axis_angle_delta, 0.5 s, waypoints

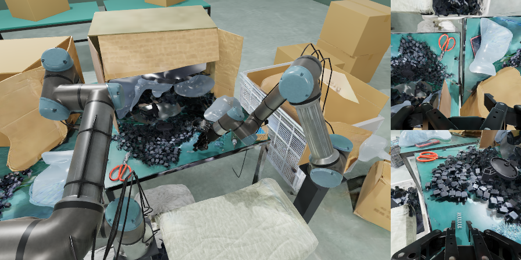R 375 65 40, 25 59 -77, 92 -39 0, 24. L 378 538 425, 48 1 -88, 0 100 1, 87. Camera -512 412 1005, 70 -27 -66, -36 -93 0

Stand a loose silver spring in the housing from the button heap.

right position: 0.7 1.8 -2.3; rotation: -0.15 -0.24 0.96 0.1; gripper: 2.4
